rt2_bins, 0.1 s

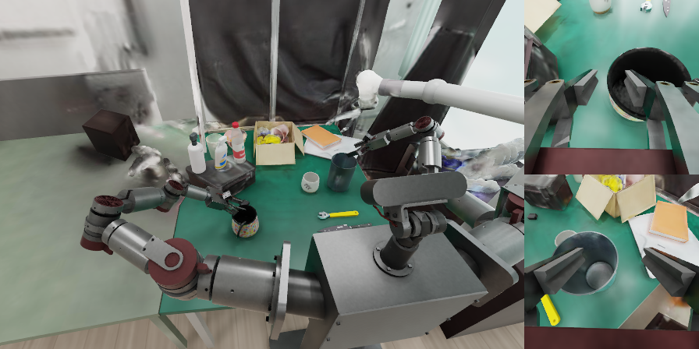R 686 -296 208, 49 51 -71, 72 -69 0, 81. L 491 288 102, 24 -66 -71, -97 -23 -11, 42. Camera -253 277 1004, 72 -9 -69, -13 -99 -1

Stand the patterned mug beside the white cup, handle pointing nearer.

0 128 128 128 128 128 128 1 128 127 124 128 128 128 138
